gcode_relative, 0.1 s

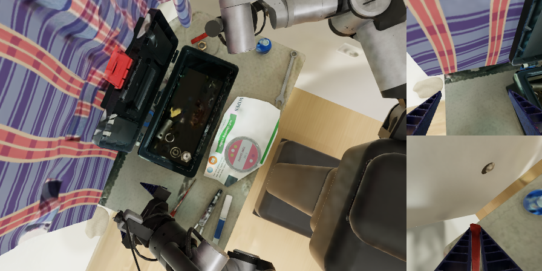R 453 -424 118, 0 -56 -83, -74 56 -38, 14. L 532 205 200, 80 -15 -58, -20 -98 -1, 103. Camera 398 19 984, 3 -6 -100, -93 -38 0

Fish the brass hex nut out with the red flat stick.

T1 G91 G1 X1.8 Y-3.8 Z2.4 A0.3 B-0.6 C1.1 S0.0
